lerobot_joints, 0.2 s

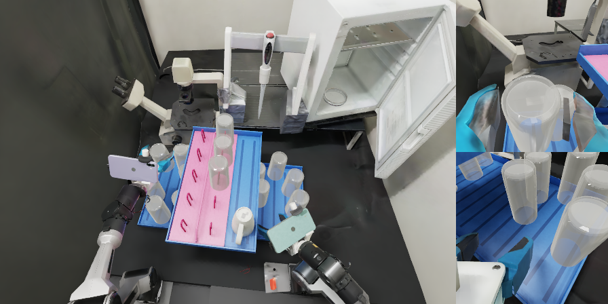R joints 42 8 -13 -10 48 153, 174 -175 74, 71 34 -62, 43 -90 0, 80. L joints 12 62 -35 68 -18 74, 428 229 195, 94 -20 -29, -22 -98 -2, 59. Camera -124 -20 993, 56 -1 -83, -4 -100 -1
{"right_j1.pos": 42.3, "right_j2.pos": 7.8, "right_j3.pos": -13.0, "right_j4.pos": -10.2, "right_j5.pos": 48.2, "right_j6.pos": 152.5, "right_grip.pos": 68, "left_j1.pos": 12.1, "left_j2.pos": 61.9, "left_j3.pos": -35.1, "left_j4.pos": 67.7, "left_j5.pos": -18.5, "left_j6.pos": 74.2, "left_grip.pos": 51}

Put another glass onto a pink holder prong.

{"right_j1.pos": 42.3, "right_j2.pos": 7.8, "right_j3.pos": -13.0, "right_j4.pos": -10.2, "right_j5.pos": 48.2, "right_j6.pos": 152.5, "right_grip.pos": 69, "left_j1.pos": -4.2, "left_j2.pos": 51.1, "left_j3.pos": -39.7, "left_j4.pos": 51.4, "left_j5.pos": 4.5, "left_j6.pos": 83.4, "left_grip.pos": 16}
